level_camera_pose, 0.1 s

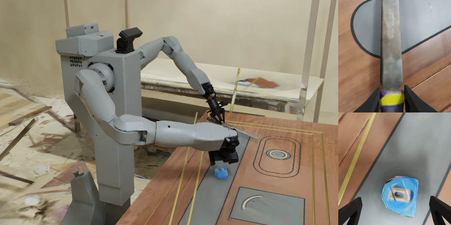R 239 796 1504, -9 82 56, 99 1 15, 81. L 321 815 2072, 40 78 -47, -76 0 -65, 28. Base. Camera 869, 0 34 94, 100 0 0
R560699626491582556599501515081 L580704768540578453424500435028 B500500500

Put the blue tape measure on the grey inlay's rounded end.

R560699626491582556599501515082 L580703767540578452424500435000
